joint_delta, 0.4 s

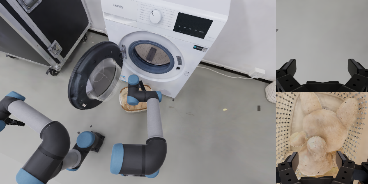R joints -161 -81 105 -115 -90 68, 453 50 185, 1 0 -100, -76 -65 -1, 61. L joints -98 -96 102 -96 -90 69, -76 708 308, -1 0 -100, 23 -97 0, 85. Camera 61 -133 1214, 39 15 -91, 36 -93 0

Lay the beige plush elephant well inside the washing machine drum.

R501532540429500501499
